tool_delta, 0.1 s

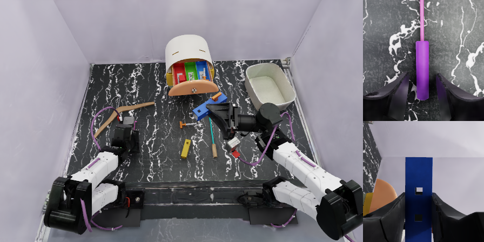R 75 638 408, -100 -3 9, 2 -100 -3, 32. L -253 932 415, -3 77 64, 100 1 3, 39. Camera 951, -2 86 50, 100 3 0

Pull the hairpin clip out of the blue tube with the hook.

R500500500500500500468 L504501501500502500501
